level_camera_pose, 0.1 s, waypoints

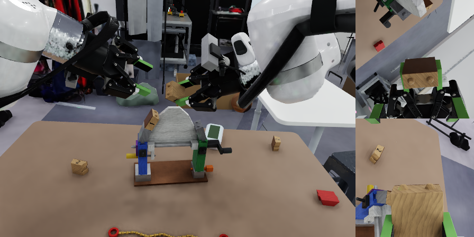R 25 262 595, -80 49 33, -1 -57 82, 45. L -60 214 559, 79 50 35, 0 -57 82, 64. Camera 593, 3 49 87, 100 -6 0
R506565399420549533499443582045 L485554390579550535500443582064

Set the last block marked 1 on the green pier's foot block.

R506566399420550534500443582004 L492558393579550535499443582065
